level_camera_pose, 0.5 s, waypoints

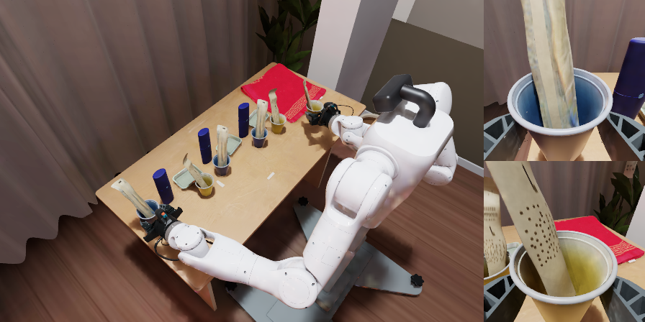R 310 951 1046, -42 35 84, 89 -1 45, 59. L -319 959 532, -71 35 62, 66 0 75, 61. Camera 1082, 0 78 62, 100 0 0
R577738512458535584589499545059 L420740383429535562566500575061

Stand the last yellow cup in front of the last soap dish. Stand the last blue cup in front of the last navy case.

R572734508452534581586500551048 L423735385427534559563500578048
